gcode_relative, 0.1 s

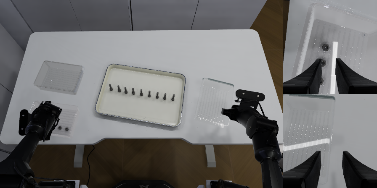R 279 -356 121, 56 -12 -82, -21 -98 0, 29. L 248 382 66, 15 43 -89, 98 8 20, 19. Camera -14 -14 869, 44 2 -90, 1 -100 -2

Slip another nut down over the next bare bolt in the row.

T1 G91 G1 X0.0 Y0.0 Z0.0 A0.0 B0.0 C0.0 S29.7
T2 G91 G1 X0.5 Y-1.0 Z-0.6 A-0.3 B-0.6 C-0.3 S18.8
